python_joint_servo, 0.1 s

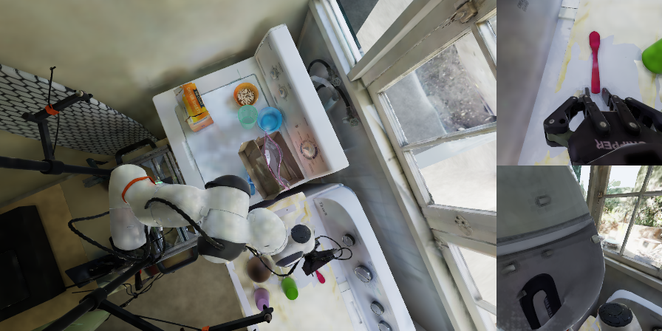R joints -19 53 -28 -107 -39 178 -91, 484 -484 16, 7 -50 -86, -99 -13 0, 34. Camera 358 -79 1171, 3 7 -100, 92 -40 0
arm.servo_j([-0.324, 0.934, -0.486, -1.869, -0.678, 3.112, -1.595])
arm.gripper.move(0.034)

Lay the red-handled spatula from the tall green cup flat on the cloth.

arm.servo_j([-0.330, 0.898, -0.478, -1.889, -0.681, 3.097, -1.609])
